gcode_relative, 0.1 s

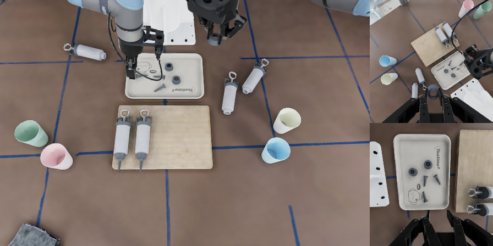R 332 -116 106, 3 -13 -99, 100 -5 4, 52. L 380 145 310, 0 1 -100, -59 -81 0, 32. Camera 861 11 809, -41 6 -91, 6 100 4

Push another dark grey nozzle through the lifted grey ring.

T1 G91 G1 X-2.4 Y-0.5 Z-7.0 A-0.2 B0.1 C0.8 S51.4
T2 G91 G1 X0.0 Y0.0 Z0.0 A0.0 B0.0 C0.0 S0.2
